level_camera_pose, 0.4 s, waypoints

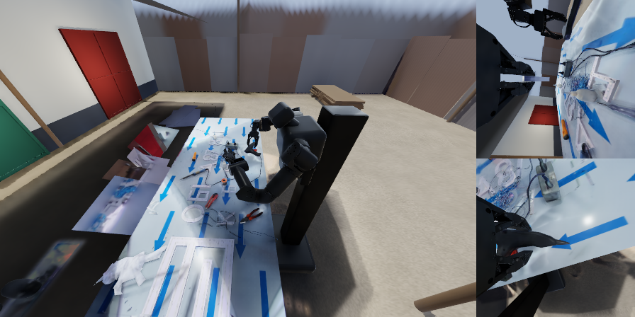R 135 845 1284, -12 99 -9, 92 8 -38, 55. L -94 738 1071, -22 18 96, -97 10 -24, 15. Camera 944, 0 61 79, 100 0 0
R534711571488599491592508462055 L477684518478518596403510476015

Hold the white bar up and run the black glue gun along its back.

R540722581490599491568500427014 L479683520476516596405474480000
